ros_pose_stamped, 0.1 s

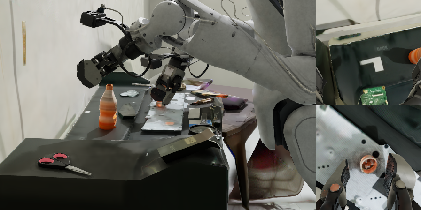R 332 -102 78, 39 31 -87, 62 -78 0, 49. L 457 241 241, 81 -12 -58, -16 -99 -2, 121. Camera 165 1321 511, 12 -95 -30, -99 -12 0
right_pose: {position: {x: 0.3320, y: -0.1019, z: 0.0785}, orientation: {x: -0.912, y: -0.319, z: -0.244, w: 0.087}}
right_gripper: {position: 0.0487}
left_pose: {position: {x: 0.4574, y: 0.2412, z: 0.2413}, orientation: {x: 0.886, y: -0.075, z: 0.457, w: 0.030}}
left_gripper: {position: 0.1206}

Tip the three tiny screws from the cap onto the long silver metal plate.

right_gripper: {position: 0.0450}
left_gripper: {position: 0.1163}
